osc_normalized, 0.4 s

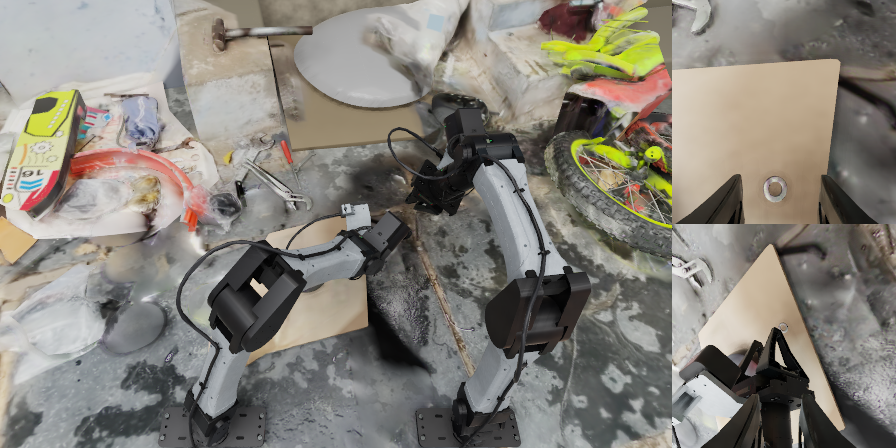R 388 -145 235, 28 38 -88, -37 -81 -46, 21. L 397 -29 73, 71 11 -70, 20 -98 4, 39. Camera -133 35 907, 57 -2 -82, 0 -100 3

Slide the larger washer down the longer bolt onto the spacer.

[0.000, 0.001, 0.006, 0.009, -0.004, 0.006, 0.56, 0.009, -0.014, -0.070, 0.001, -0.005, 0.060, 0.19]
